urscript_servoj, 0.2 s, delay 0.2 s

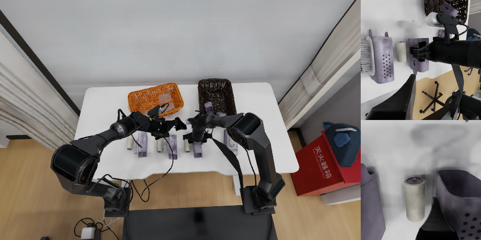R joints 39 124 -71 -1 42 41, 272 -54 43, -3 -2 -100, 3 -100 2, 42. L joints -28 82 -44 -57 35 9, 249 55 232, 20 -67 -71, 2 -73 69, 99. Camera -148 47 1014, 50 -2 -87, -1 -100 1
servoj([0.6825, 2.1670, -1.2467, -0.0157, 0.7336, 0.7076]) # right
rq_move(147) # right
servoj([-0.4921, 1.4395, -0.7636, -0.9879, 0.6028, 0.1651]) # left
rq_move(2) # left

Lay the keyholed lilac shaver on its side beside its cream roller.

servoj([0.6703, 2.1821, -1.2360, -0.0028, 0.7057, 0.6855]) # right
rq_move(108) # right
rq_move(0) # left
